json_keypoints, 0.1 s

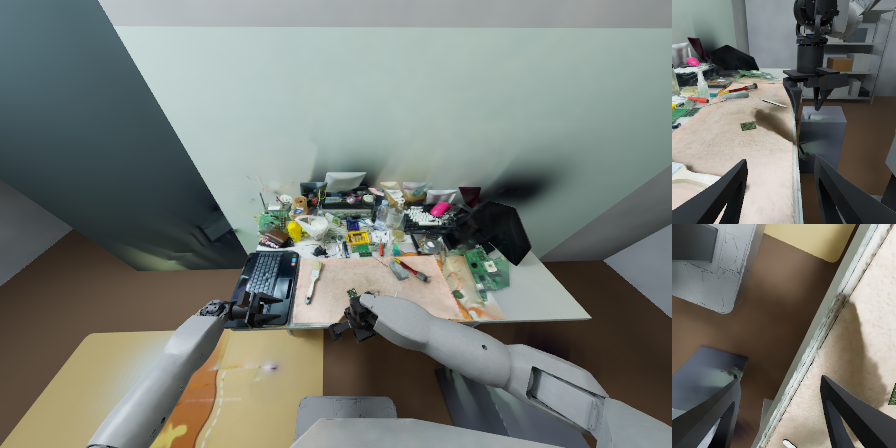R 353 -21 58, -1 -1 -100, 92 39 -1, 58. L 396 257 128, 6 -100 0, -100 -6 1, 50. Base. Camera 157 59 801, 69 0 -72, 0 -100 0
{"right": {"points": [354.6, -20.8, 178.3, 317.4, -36.9, 58.7, 389.4, -6.1, 57.8]}, "left": {"points": [388.5, 377.0, 127.7, 360.9, 255.2, 128.3, 430.4, 259.3, 127.9]}, "base": [0.0, 0.0, 0.000]}

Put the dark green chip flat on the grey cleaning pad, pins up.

{"right": {"points": [354.5, -20.8, 178.2, 317.4, -36.7, 58.6, 389.3, -5.9, 57.8]}, "left": {"points": [388.4, 377.2, 127.4, 361.1, 255.3, 128.2, 429.9, 259.4, 127.8]}, "base": [10.0, 0.2, 0.000]}
